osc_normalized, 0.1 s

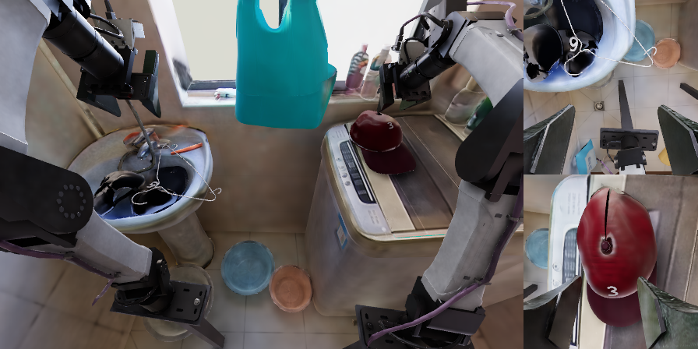R 498 -271 706, 63 13 -77, 20 -98 0, 60. L 273 330 801, 54 4 -84, 4 -100 -2, 87. Camera -107 5 1034, 68 11 -73, 13 -99 -3

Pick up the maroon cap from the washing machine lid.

[0.012, 0.011, -0.079, 0.008, 0.010, 0.022, -0.37, 0.000, 0.000, 0.000, 0.000, 0.000, 0.000, -1.00]
